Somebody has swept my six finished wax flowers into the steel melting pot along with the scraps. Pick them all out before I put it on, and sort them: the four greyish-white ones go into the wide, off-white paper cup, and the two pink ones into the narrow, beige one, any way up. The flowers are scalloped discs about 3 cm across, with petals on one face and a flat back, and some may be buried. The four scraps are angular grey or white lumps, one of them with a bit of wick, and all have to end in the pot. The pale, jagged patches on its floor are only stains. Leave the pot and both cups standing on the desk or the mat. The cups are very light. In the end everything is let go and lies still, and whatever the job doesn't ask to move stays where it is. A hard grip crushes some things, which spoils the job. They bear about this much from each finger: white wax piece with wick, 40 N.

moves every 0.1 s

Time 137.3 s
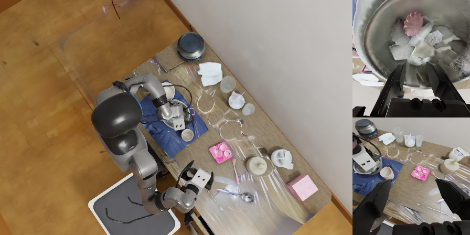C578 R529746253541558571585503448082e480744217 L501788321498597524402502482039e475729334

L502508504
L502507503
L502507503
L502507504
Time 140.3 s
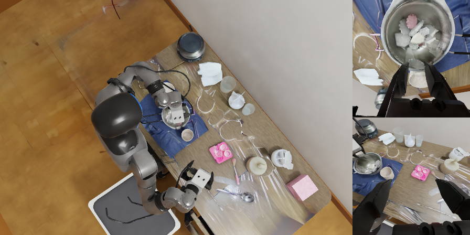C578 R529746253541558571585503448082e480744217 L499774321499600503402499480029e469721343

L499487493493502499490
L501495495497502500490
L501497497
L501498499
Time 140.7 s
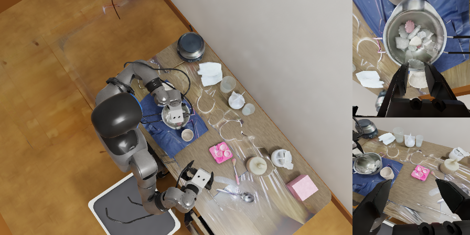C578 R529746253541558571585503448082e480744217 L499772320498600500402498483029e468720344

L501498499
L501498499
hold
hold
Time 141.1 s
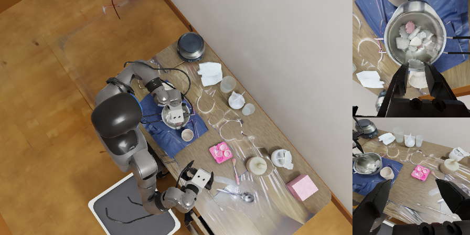C578 R529746253541558571585503448082e480744217 L499772319499600499402498483029e467720345

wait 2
L494501514500496500490
L489502528500493500490
L484503535500491500490
L489503520500496500490
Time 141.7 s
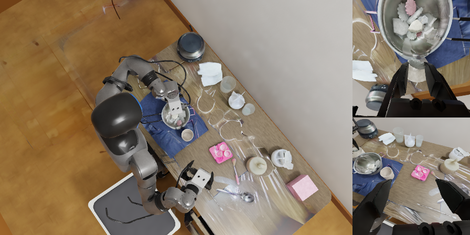C578 R529746253541558571585503448082e480744217 L496772329498600499404498473029e461720350

L490503521500495499490
L489504527500494499490
L485505535500491500490
L491503521499496500490
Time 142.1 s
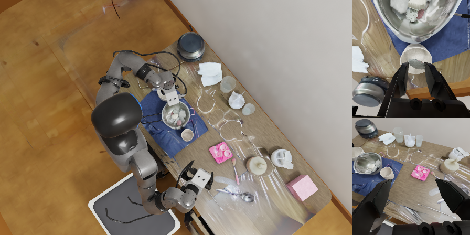C578 R529746253541558571585503448082e480744217 L491773339499600499407499464029e454720354

L494514516500497500490
L495525513500497500490
L495532512
L498532508
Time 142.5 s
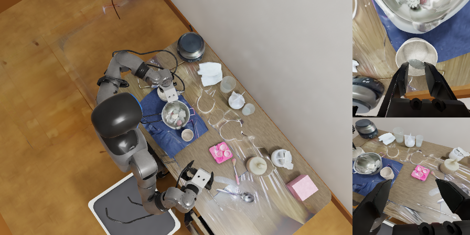C578 R529746253541558571585503448082e480744217 L489781343498600498408498461029e450723354

L500526503
L500520501
L500511501
L499506500
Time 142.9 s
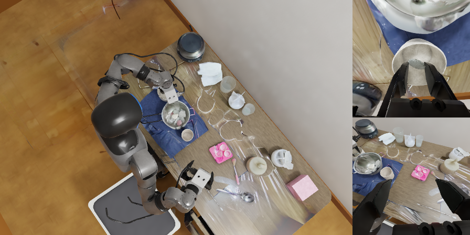C578 R529746253541558571585503448082e480744217 L490786344499600499408499460029e451727354

L499503500500501500514
L499503499500501500512
L498503500500501500508
L498503500
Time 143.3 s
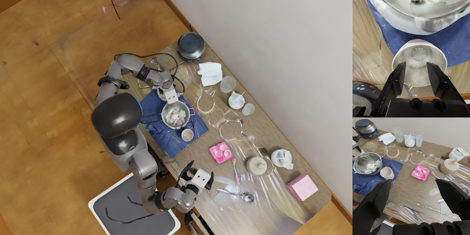C578 R529746253541558571585503448082e480744217 L490787344499600499408499461039e451727354

L499502500
hold
L499485500
L499470500
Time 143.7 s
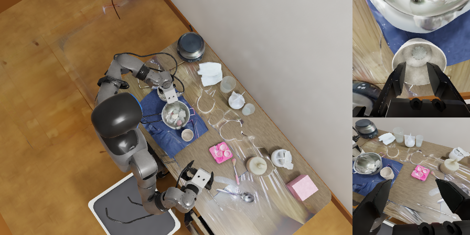C578 R529746253541558571585503448082e480744217 L490784344500600500407500462039e451726354

L502462491499498500500
L505465482499496500500
L509480471499494501511
L512492464499493501511
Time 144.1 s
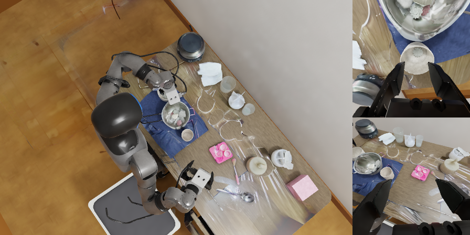C578 R529746253541558571585503448082e480744217 L492775337500600500409500459047e455721353

L511500467499492501506
L512500470500490500500
L514500470500490499500
L513500472500491499500
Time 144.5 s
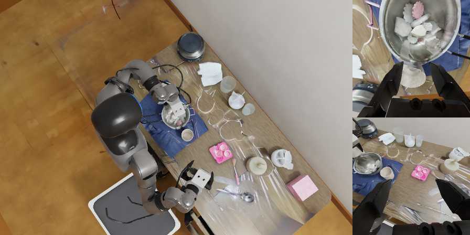C578 R529746253541558571585503448082e480744217 L496776324499600498412498453050e465725346

L509499485501493500500
L507499487501494500500
L507499487501495500500
L507500485500495500500
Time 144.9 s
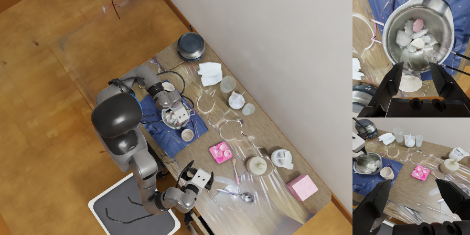C578 R529746253541558571585503448082e480744217 L499776318498600499415498447050e471726341

L507499489500496499500
L506499492500496499500
L505499493500497499500
L504499492
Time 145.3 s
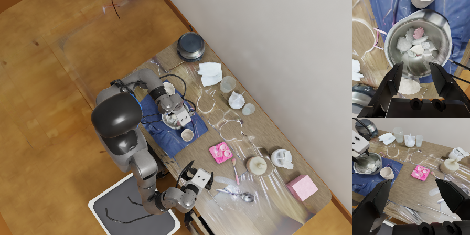C578 R529746253541558571585503448082e480744217 L501776316499600499417498445050e473726338

L503498491
L502499490500497500500
L501500491
L498500493
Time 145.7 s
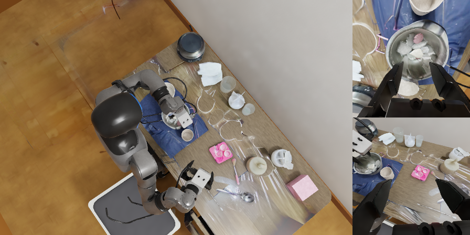C578 R529746253541558571585503448082e480744217 L502776313499600499418499443050e475724336

L499499497
L500498499
L500498499
hold
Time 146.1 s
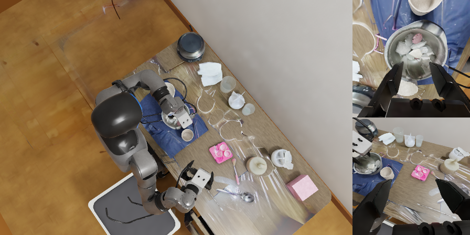C578 R529746253541558571585503448082e480744217 L501776313499600499418498442050e475723335

hold
hold
hold
hold
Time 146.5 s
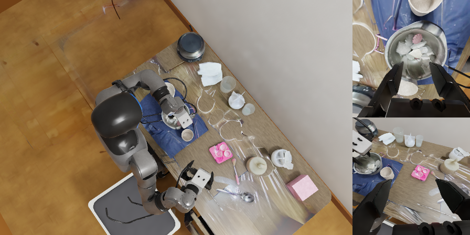C578 R529746253541558571585503448082e480744217 L501776313499600499418499442050e475723335

hold
L500503500500507502489
L500506501500514504489
L498510501499520506493
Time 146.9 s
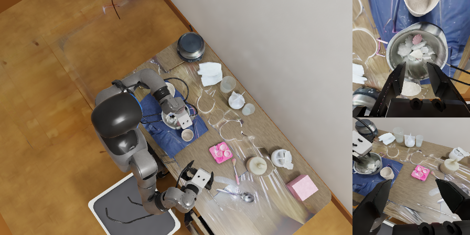C578 R529746253541558571585503448082e480744217 L502776313497600499413497451040e476720335

L497512502499520507500
L498512502500521507500
L498511503500520507500
L498511503500521507500
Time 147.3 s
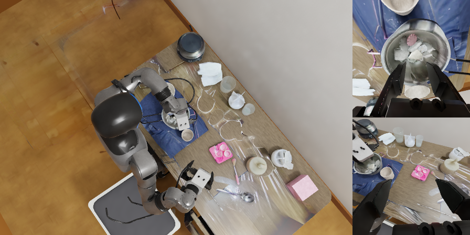C578 R529746253541558571585503448082e480744217 L501780313489599499404489473039e476717335

L498511503500520507500
L498515502500514504500
L497520503501506502500
L496522502
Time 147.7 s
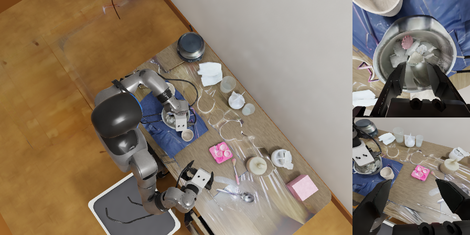C578 R529746253541558571585503448082e480744217 L500785313484599501402485487039e477719334

L497520502
L498516503
L498513503
L499508502500501500482
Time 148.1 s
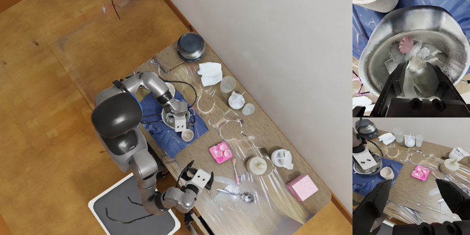C578 R529746253541558571585503448082e480744217 L500790314485599501402485487036e476723334

L499504501500501500482
L499503501500501500489
L499502501500500501489
L498502501500500501490
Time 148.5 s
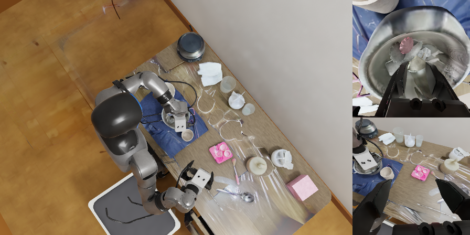C578 R529746253541558571585503448082e480744217 L500790313485599501402485487032e476722334

L499493501
L500483499
L499483498499507500490
L498489496498514499490
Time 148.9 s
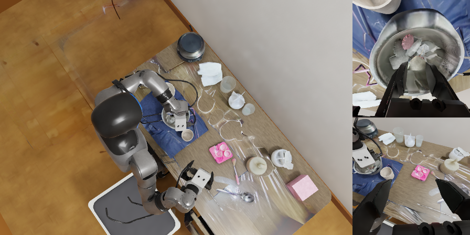C578 R529746253541558571585503448082e480744217 L501786314486599501401486491032e476720334

L496496496497519499490
L497498497497522498490
L496499497497522498490
L496499497497523498490
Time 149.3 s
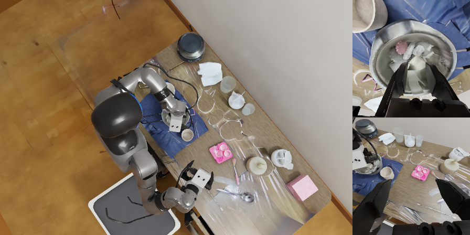C578 R529746253541558571585503448082e480744217 L499785312488599500402488516032e475718337

L496500496497523498490
L496500496497522498490
L495499496497522498490
L496499496497522497490
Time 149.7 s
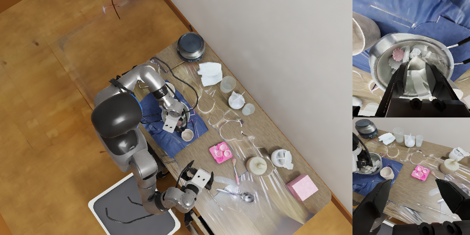C578 R529746253540558571585503448082e480744217 L498785311491600499409492541032e474717338

L496499496497523497490
L496500496497523498490
L496500497497523498490
L497501497497522498490
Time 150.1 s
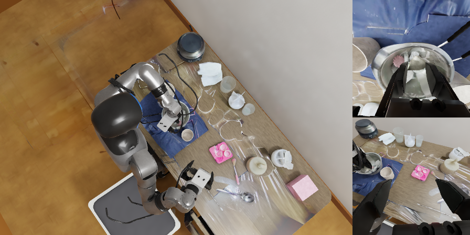C578 R529746253541558571585503448082e480744217 L497785310493600497423497564032e473716340

L497504498498517498490e497506504
L497507498498512499490e498508503
L499510498499505499490
L500510499
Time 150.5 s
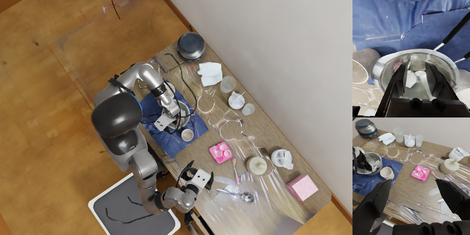C578 R529746253541558571585503448082e480744217 L496788309494600496433499574032e472718340

L500508500
L500504501
L500502500500500500514
L499501499500500500510
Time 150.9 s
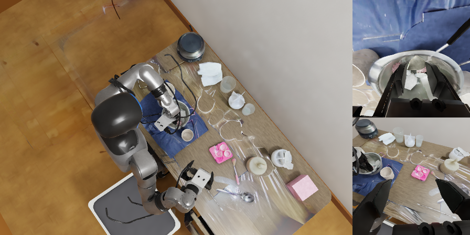C578 R529746253540558571585503448082e480744217 L496789309495600496433499574038e472719340

L499501499500500500505
hold
hold
hold
L500489500
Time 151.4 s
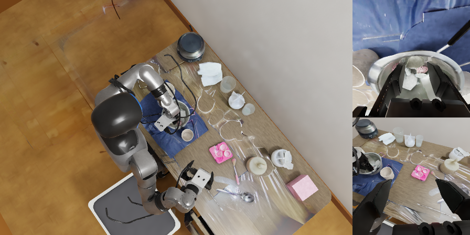C578 R529746253540558571585503448082e480744217 L496789309495600497433499574041e472719340

L501477500
L506470506500497500500
L510470511500492499500
L511478513501491499510
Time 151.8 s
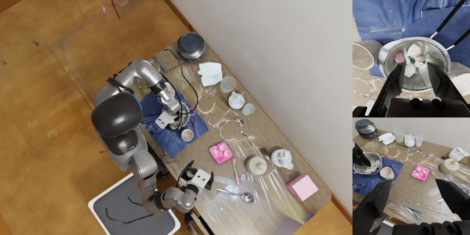C578 R529746253540558571585503448082e480744217 L498781312496600497430499571043e471714342

L511485511501492499510
L510491509501493499506
L509493509501494498500
L508493507500495498500
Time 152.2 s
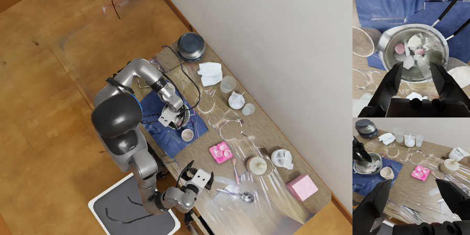C578 R529746253540558571585503448082e480744217 L501778315497600498425499566050e470712342

L507493508501495498500
L507493508501495499500
L507493507501495499500e497501503
L507494505500496499500e498502503
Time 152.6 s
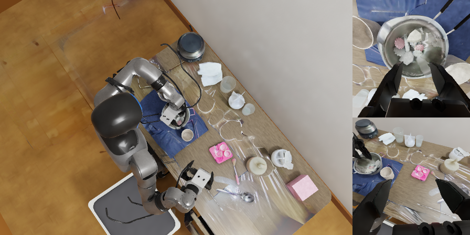C578 R529746253540558571585503448082e480744217 L502777316498600499422499563050e470712343

L505495504
L504496503
L502497502
L502498502
L502498501
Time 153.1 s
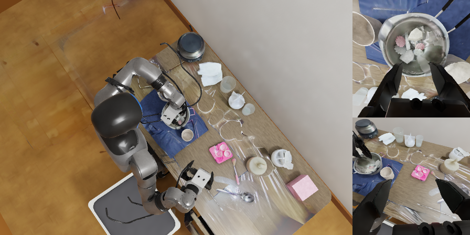C578 R529746253540558571585503448082e480744217 L503776317498600499421499561050e469712343

L502498501
L501498501
hold
hold
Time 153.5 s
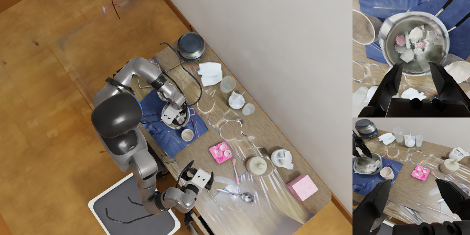C578 R529746253540558571585503448082e480744217 L503776317499600499421500561050e469712343

hold
hold
L499506501501508500483
L498513502502515501483
L497518503502520502490
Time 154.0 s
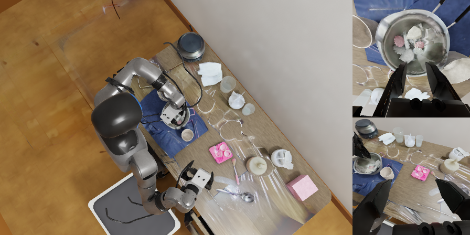C578 R529746253540558571585503448082e480744217 L503778318498600500428499569034e470713343

L495520503502522503500
L495520503502521503500
L495521503502519503500
L496523502501512502500
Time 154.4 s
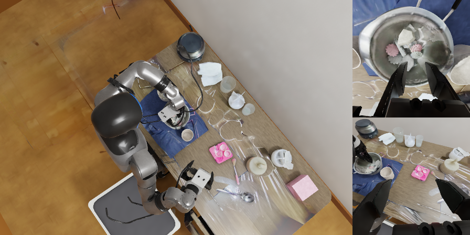C578 R529746253540558571585503448082e480744217 L502784318496600503446496584034e471717341

L497525502501506501500
L497523502
L498520502
L498515502
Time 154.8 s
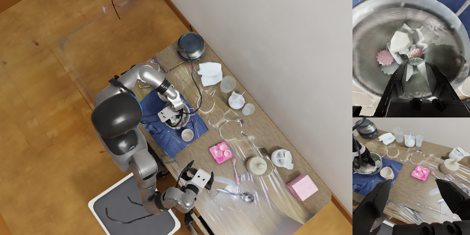C578 R529746253540558571585503448082e480744217 L502791319496600503448495585034e472721340

L498513500
L498509500500500501481e499509500
L498507500500500501481e498508500
L496507501500500501488
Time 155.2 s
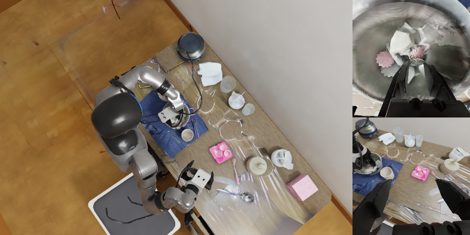C578 R529746253540558571585503448082e480744217 L502792318497600503449496586027e472722340

L496507501500499501489
L495506501500499501489
L496496502
L497485502
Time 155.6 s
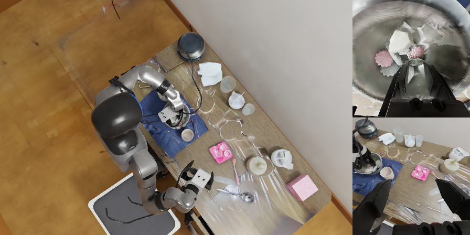C578 R529746253540558571585503448082e480744217 L502791320497600504449496586027e471722341

L498470501
L499462496497500500490
L497456495495500499490
L497454493494501499490
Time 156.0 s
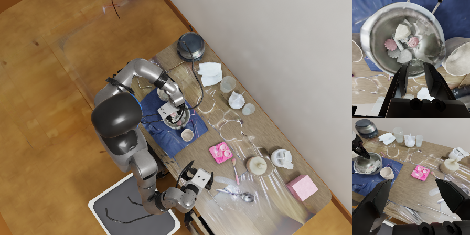C578 R529746253540558571585503448082e480744217 L503777321500600502447498585027e469714343

L497469492496501500490
L497488493497501501490e497499503
L497499496e499505502
L499500498
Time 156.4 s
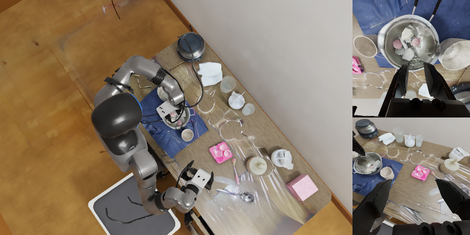C578 R529746253540558571585503448082e480744217 L502771319499600499448501586027e468711345

hold
hold
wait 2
L493502512500492501490
L488502523500484500490
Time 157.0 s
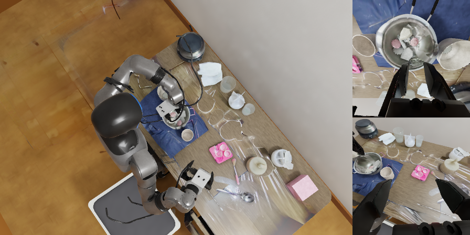C578 R529746253540558571585503448082e480744217 L501771322500600499444500583027e466711346

L484503531500478500490
L482504530500478501490
L483504530499478501490
L483504529499478501490
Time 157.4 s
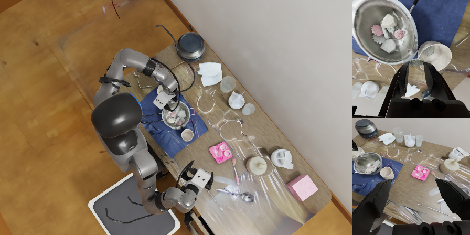C578 R529746253540558571585503448082e480744217 L495772333499600500424500565027e456711352

L484505528499478500490
L484506528500478500490
L488515520500484500490e485512506
L492524515500489501490e492517504
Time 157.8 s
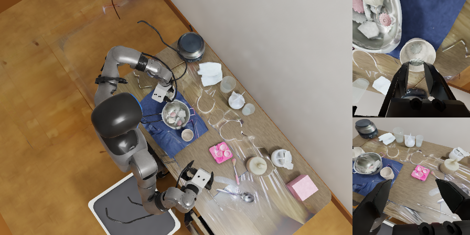C578 R529746253540558571585503448082e480744217 L489776342498600498411499545027e449713355

L498529508500495500490
L504527506501498498490
L503523502
L501519502
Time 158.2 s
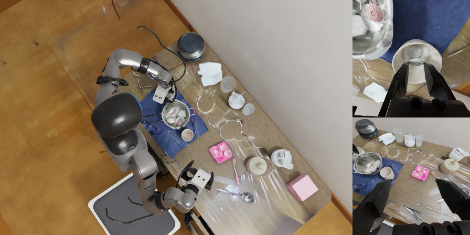C578 R529746253540558571585503448082e480744217 L489785343499600498409500542027e450718355

L500510502
L500505501
L500502500501500500514
L500502500501500500512
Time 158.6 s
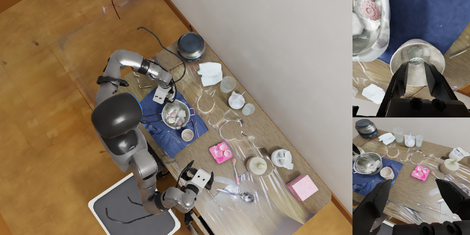C578 R529746253540558571585503448082e480744217 L490787344499600499409500542034e450719355

L500502500500500500508
hold
hold
hold
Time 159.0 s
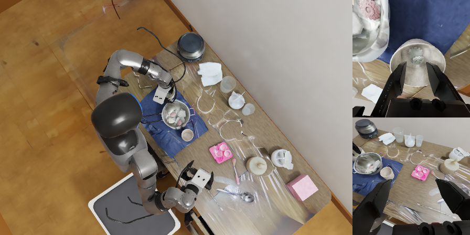C578 R529746253540558571585503448082e480744217 L490787344499600499409500542038e450719355

L500483500
L500466500
L502461493500496500500
L504466485499493500500
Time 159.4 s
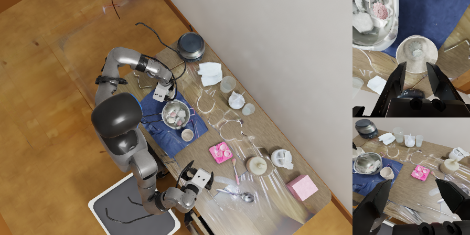C578 R529746253540558571585503448082e480744217 L490777343500600500409500540038e450715355

L507482476499486500512
L511492470499481500512
L513499467500478500507e524511492
L513500469500476500500e526513489
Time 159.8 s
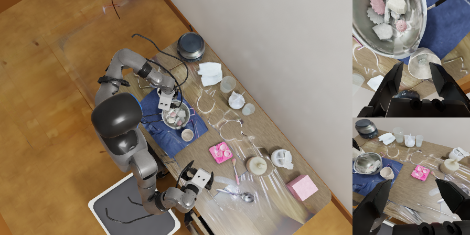C578 R529746253540558571585503448082e480744217 L494775332499600499402499522050e456715353

L513499472500477499500
L511498476500480499500
L508499482500483499500
L506499489500489499500
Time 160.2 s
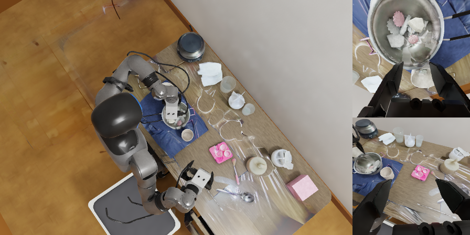C578 R529746253540558571585503448082e480744217 L497776324499600499400499501050e463719348

L505499491500491499500
L505499491500492499500
L506499491500492499500
L505499492500493500500
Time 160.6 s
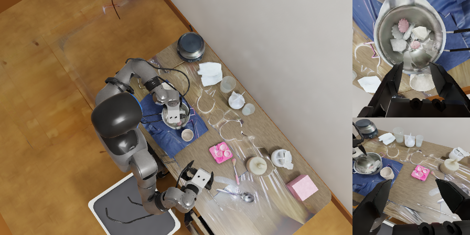C578 R529746253540558571585503448082e480744217 L498776320498600499400498493050e467720346

L505499493500494500500
L504500493500494499500
L504500493500494499500
L504499494499495499500
